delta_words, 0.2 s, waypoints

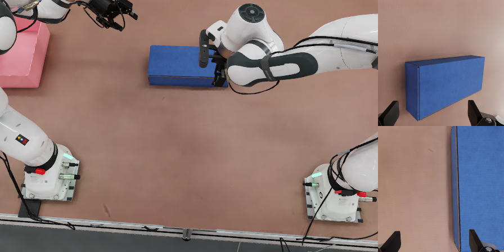R 107 967 626, -20 97 11, 2 -10 99, 89. L -213 947 832, 67 74 -6, 74 -67 2, 88. Camera 1166, 1 92 39, 100 -2 0

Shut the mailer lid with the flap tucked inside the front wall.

R left 3 away 2 tipaway 1 L right 0 tipaway 0
